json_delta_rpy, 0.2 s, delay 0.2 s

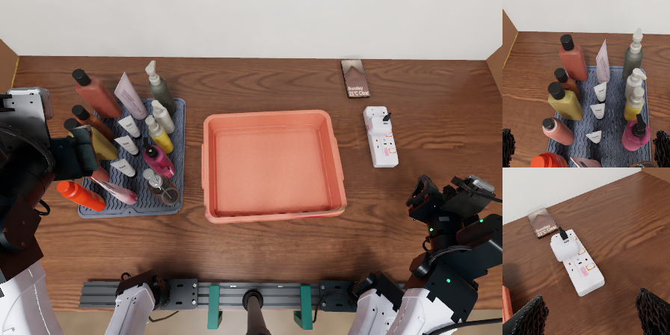R 232 -375 243, 88 -28 -38, -36 -92 -14, 58. L 262 341 396, 79 21 -57, 16 -98 -13, 87. Camera 53 30 802, 36 -1 -93, 1 -100 2

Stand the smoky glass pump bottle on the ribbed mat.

{"left": {"position": {"x": 0.5, "y": -0.3, "z": 0.1}, "rotation": {"roll": -0.6, "pitch": -0.3, "yaw": 0.1}, "grip": 0.94}}
